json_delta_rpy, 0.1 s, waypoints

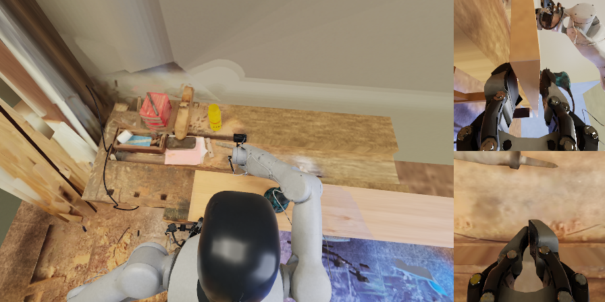R 542 -42 19, 36 0 -93, 4 -100 1, 0. L 190 126 76, 92 -39 -1, -4 -13 99, 24. Camera 71 17 1153, 41 2 -91, 8 -100 2

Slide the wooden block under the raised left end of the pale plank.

{"right": {"position": {"x": -31.7, "y": -1.1, "z": 1.0}, "rotation": {"roll": 0.2, "pitch": 6.0, "yaw": 0.0}}, "left": {"position": {"x": -0.8, "y": -0.5, "z": 0.4}, "rotation": {"roll": 0.0, "pitch": -0.2, "yaw": -0.4}, "grip": 0.00}}
